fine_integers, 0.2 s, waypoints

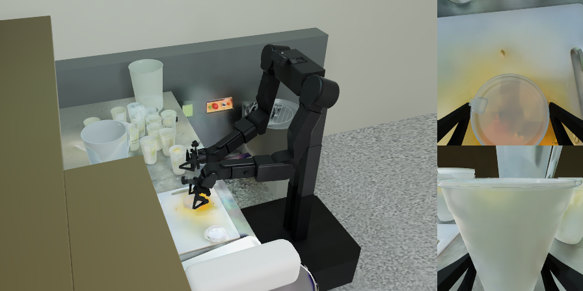R 540 -118 55, 100 4 -1, 4 -100 0, 69. L 551 152 39, 50 -6 -86, -11 -99 1, 91. Camera 908 1489 1279, -28 -78 -56, -94 34 0
54023,-11840,5540,-22057,-448,-21937,6920,55121,15204,3879,29962,-1562,8147,9077

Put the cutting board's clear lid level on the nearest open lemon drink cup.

54023,-11839,5541,-22057,-448,-21937,6487,55678,14807,7565,29715,-1921,8750,8623
